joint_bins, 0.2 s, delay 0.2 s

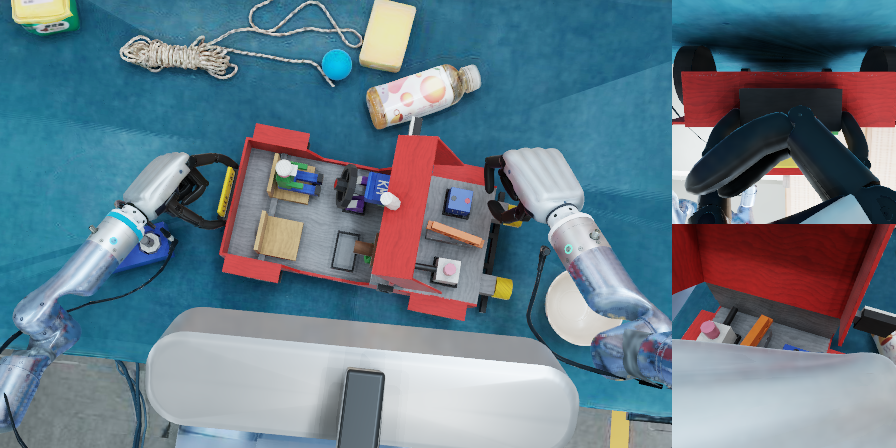R joints 77 -61 -22 -99 -47 48 18, 447 -182 158, -21 71 -68, 97 26 -3, 10, tips -27 101 105, -49 109 129, -53 87 95, -55 85 65, -70 83 53. L joints -8 -108 -68 -63 16 -23 75, 420 199 72, -8 -96 -26, 100 -8 0, 81, tips 28 86 132, 44 151 140, 38 76 82, 48 74 63, 62 70 51. Camera 222 6 1112, 17 2 -99, 12 -99 0

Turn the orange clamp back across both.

122 128 122 115 115 153 100 20 128 128 128 128 128 128 128 128 128 128 128 128 128 128 128 128 128 128 128 128 128 128 94 128 128 128 128 128 128 128 128 128 128 128 128 128 128 128
